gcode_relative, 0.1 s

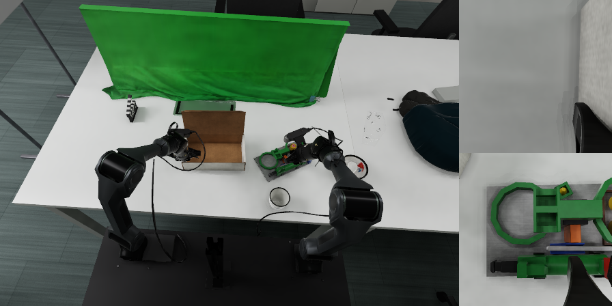R 353 -258 95, 37 21 -91, 48 -88 0, 26. L 357 185 24, 28 3 -96, 7 -100 -1, 8. Camera -167 -20 934, 52 2 -85, 7 -100 2

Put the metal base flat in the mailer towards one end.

T1 G91 G1 X0.0 Y0.0 Z0.0 A0.0 B0.0 C0.0 S26.0
T2 G91 G1 X-0.4 Y0.0 Z0.0 A0.0 B0.0 C0.0 S0.0
